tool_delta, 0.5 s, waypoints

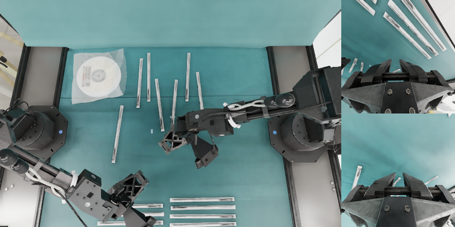R 15 743 134, -19 98 -4, -75 -17 -64, 21. L -133 736 -22, 5 98 20, -78 17 -61, 25. Camera 796, 0 96 29, 100 1 0

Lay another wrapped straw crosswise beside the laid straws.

R314574536485499571501 L392501527499489571501
